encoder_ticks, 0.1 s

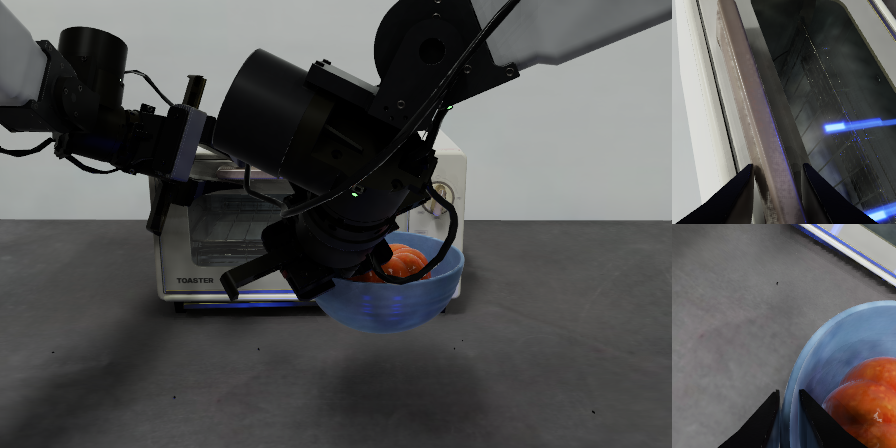R joints 83 93 69 -41 45 37, 167 40 147, 72 21 -66, 48 -84 26, 7. L joints -10 85 51 6 40 108, 395 126 184, 56 -74 -38, -24 29 -93, 21. Camera -343 30 339, 96 -2 -28, -2 -100 0
2994,3108,2830,1586,2555,2467,7,1939,3013,2632,2112,2498,3280,21

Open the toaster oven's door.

2994,3108,2830,1585,2555,2467,0,1933,2985,2576,2164,2488,3287,0
